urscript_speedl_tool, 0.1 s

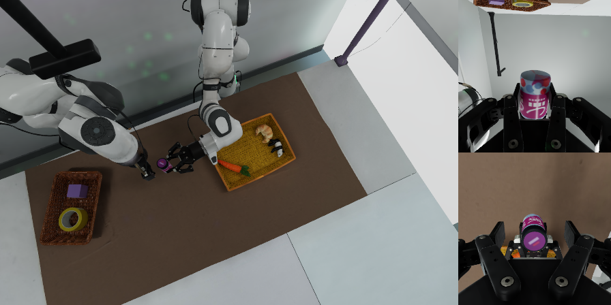R -295 829 198, 0 100 0, -48 0 87, 73. L -255 927 217, -87 0 -49, 49 0 -87, 42. Camera 1204, 0 96 29, 100 0 0

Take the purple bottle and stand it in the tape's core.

speedl(in_tool([-0.101, -0.001, 0.031, 0.00, 0.00, 0.00]), a=5) # right
rq_move(45) # right
speedl(in_tool([0.000, 0.000, 0.000, 0.00, 0.00, 0.00]), a=5) # left
rq_move(248) # left
